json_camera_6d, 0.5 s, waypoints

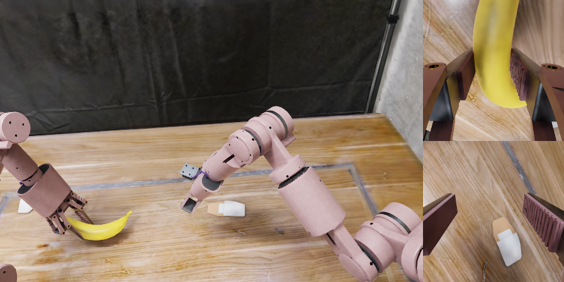R -47 123 844, -30 35 89, 41 -79 45, 66. L -316 216 855, 33 72 61, 37 -69 62, 32. Camera 768, -2 -76 -65
{"right": {"position": [-0.047, 0.123, 0.844], "rotation": [-0.860, -0.502, -0.094, 0.414, -0.793, 0.448], "gripper": 0.066}, "left": {"position": [-0.316, 0.216, 0.855], "rotation": [-0.868, -0.014, 0.496, 0.366, -0.692, 0.622], "gripper": 0.032}}

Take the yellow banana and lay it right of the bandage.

{"right": {"position": [-0.082, 0.106, 0.787], "rotation": [-0.962, -0.072, -0.263, -0.046, -0.908, 0.416], "gripper": 0.066}, "left": {"position": [-0.317, 0.218, 0.856], "rotation": [-0.871, -0.008, 0.492, 0.358, -0.695, 0.623], "gripper": 0.000}}
